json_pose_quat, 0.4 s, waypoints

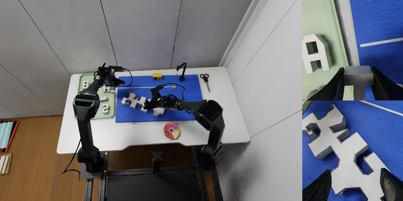R 340 -8 93, 47 47 -75, 51 -83 -20, 62. L 483 221 94, 26 -4 -96, -16 -99 -1, 30. Camera -169 14 1057, 47 -3 -88, -6 -100 0
{"right": {"position": [0.340, -0.008, 0.093], "rotation": [0.182, -0.909, -0.223, -0.300], "gripper": 0.062}, "left": {"position": [0.483, 0.221, 0.094], "rotation": [0.007, 0.988, -0.078, 0.134], "gripper": 0.030}}

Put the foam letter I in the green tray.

{"right": {"position": [0.351, 0.009, 0.095], "rotation": [0.186, -0.901, -0.295, -0.259], "gripper": 0.073}, "left": {"position": [0.506, 0.283, 0.084], "rotation": [0.003, 0.989, -0.054, 0.135], "gripper": 0.009}}
